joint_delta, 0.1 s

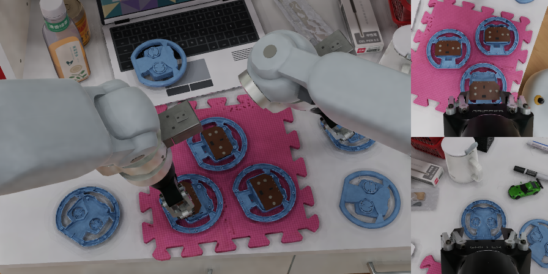R joints 7 72 -69 59 149 28 82, 622 -246 50, 17 -47 -87, -94 -34 0, 74. L joints -37 -73 116 -84 -94 27 17, 504 40 59, 7 -25 -97, -95 -30 0, 61. Camera 86 59 1007, 48 -6 -87, -13 -99 0

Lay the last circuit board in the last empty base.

R483500499483501498479501 L524484496524488500489489
